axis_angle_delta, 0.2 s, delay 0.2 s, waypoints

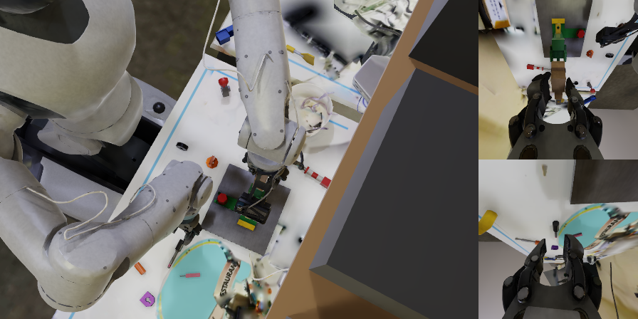R 312 -192 71, 0 -33 -95, 100 0 0, 32. L 447 -8 266, 0 -1 -100, -100 -3 0, 27. Camera 508 -254 1199, -13 26 -96, 90 44 0

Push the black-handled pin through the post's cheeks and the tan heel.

right position: -0.1 0.0 0.0; rotation: -0.47 -0.87 0.13 0.2; gripper: 3.1
left position: 0.0 -0.4 -0.7; gripper: 0.0
